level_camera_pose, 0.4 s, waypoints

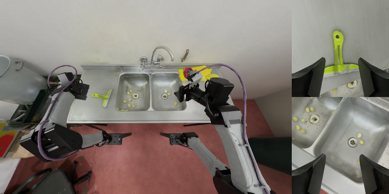R 208 458 227, -44 51 74, 86 1 50, 63. L -468 583 276, -51 78 36, 21 -29 93, 62. Camera 883, 0 93 38, 100 0 0
R552615307456551574586501550063 L383646319449578536521471593062

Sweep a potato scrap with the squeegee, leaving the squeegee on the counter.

done
